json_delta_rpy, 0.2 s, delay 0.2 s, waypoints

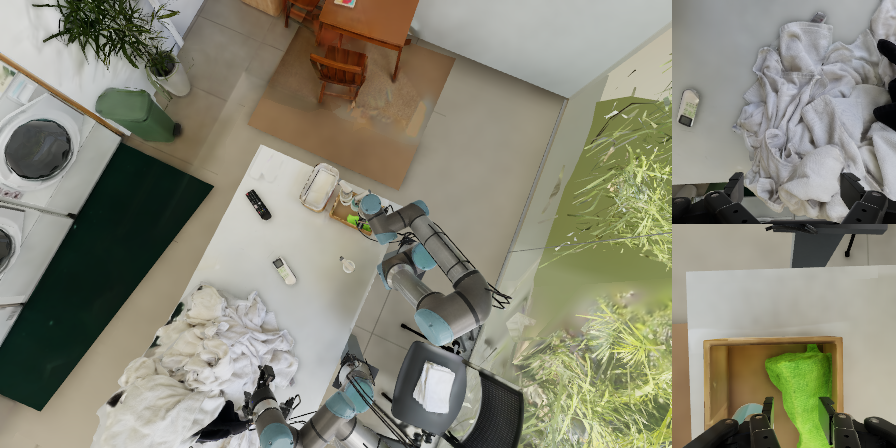R 300 -355 98, 0 0 -100, -3 100 0, 44. L 378 364 424, 48 0 -88, 1 100 1, 87. Camera 300 -69 1551, 7 -14 -99, -89 -46 0

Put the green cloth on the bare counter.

{"right": {"position": {"x": 0.1, "y": 0.1, "z": -4.0}, "rotation": {"roll": 0.1, "pitch": 0.1, "yaw": 0.1}}, "left": {"position": {"x": 0.0, "y": 0.0, "z": 0.1}}}
